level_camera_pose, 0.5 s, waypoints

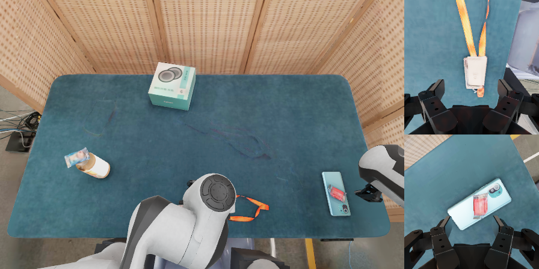R 532 722 116, 1 100 -1, -52 0 -85, 59. L -34 730 45, -20 98 -2, 6 0 -100, 78. Camera 859, 1 93 37, 100 -1 0
R633680279501600499448500415059 L491683261480598498506500400078

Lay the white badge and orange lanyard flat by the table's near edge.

done
